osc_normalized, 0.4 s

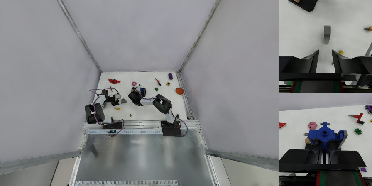R 361 27 88, 94 -16 -29, -16 -99 0, 16. L 251 265 55, 23 -66 -72, -95 -33 0, 47. Camera -146 2 970, 49 1 -87, -1 -100 -2

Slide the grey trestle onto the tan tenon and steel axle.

[0.000, 0.000, 0.000, 0.000, 0.000, 0.000, 1.00, 0.003, -0.002, 0.005, 0.003, -0.004, 0.002, -0.11]
